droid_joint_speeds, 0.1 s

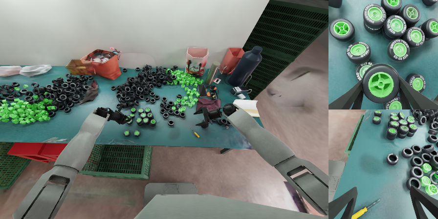R joints -18 -41 35 81 -9 5 66, 544 -161 165, 2 82 -57, 99 4 11, 79. L joints 11 38 -18 -74 9 39 51, 588 342 93, 29 -48 -83, -62 -75 22, 50. Torso joints -193. Base. Head 0 56. Camera 162 60 867, 55 0 -83, 0 -100 0

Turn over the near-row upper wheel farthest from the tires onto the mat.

[0.21, 0.22, -0.14, -0.09, -0.38, 0.39, -0.09, 0.12, -0.07, -0.23, 0.16, 0.00, 0.53, 0.30, 0.37, 0.92, 0.000, 0.000, 0.000, 0.00, 0.00, 0.00]
